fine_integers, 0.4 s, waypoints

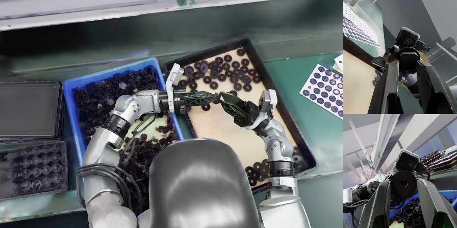R 282 -115 185, 45 77 45, 86 -23 -46, 27. L 288 -86 186, -9 -99 14, -61 16 78, 18. Camera 50 46 756, 34 -4 -94, -11 -99 1
28183,-11476,18475,-11760,-2987,-13811,2683,28845,-8577,18555,13450,-5345,4759,1841

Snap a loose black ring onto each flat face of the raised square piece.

28501,-10504,18604,-11796,-3039,-13813,0,28762,-8675,18587,13398,-5373,4703,0
